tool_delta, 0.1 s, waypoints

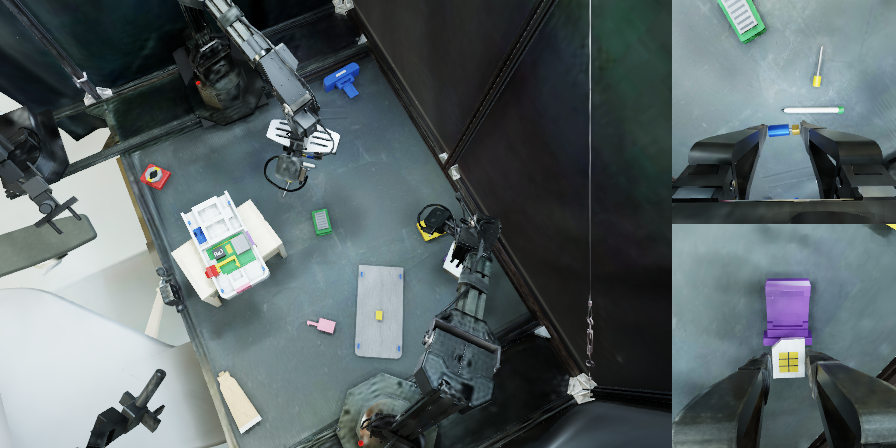R 302 996 221, 6 100 -8, 63 2 78, 19. L -61 911 455, 1 100 -1, -97 1 25, 30. Camera 1037, 0 95 30, 100 0 0

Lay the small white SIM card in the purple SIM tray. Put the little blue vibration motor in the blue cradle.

R501505495498500501481 L515507493498500498470
